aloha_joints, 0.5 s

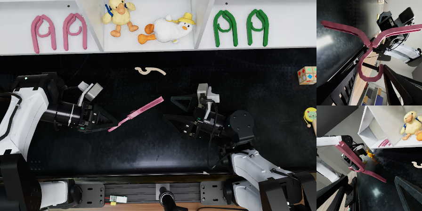R joints 12 76 7 67 -58 37, 234 -57 183, 36 93 -2, 72 -30 -62, 86. L joints 3 90 57 -86 65 31, 196 105 181, -16 -92 -36, -5 -36 93, 46. Camera 67 -9 891, 24 -2 -97, -2 -100 1
[0.054, 1.574, 0.991, -1.495, 1.138, 0.540, 0.50, 0.209, 1.328, 0.128, 1.177, -1.004, 0.645, 0.93]

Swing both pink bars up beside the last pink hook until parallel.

[0.104, 1.644, 1.036, -1.453, 0.974, 1.031, 0.00, 0.169, 1.561, 0.470, 0.556, -1.390, 0.038, 0.94]
